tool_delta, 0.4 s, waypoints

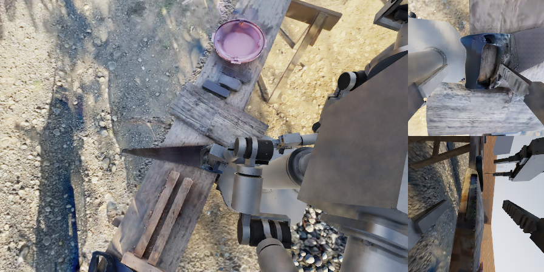R 293 904 208, -98 18 -9, -18 -98 3, 77. L 82 855 124, -9 100 0, -92 -8 37, 71. Camera 942, 0 96 27, 100 0 0

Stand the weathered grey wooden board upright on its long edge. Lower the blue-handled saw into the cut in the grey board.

R504494545499503497501 L498499533500502499499
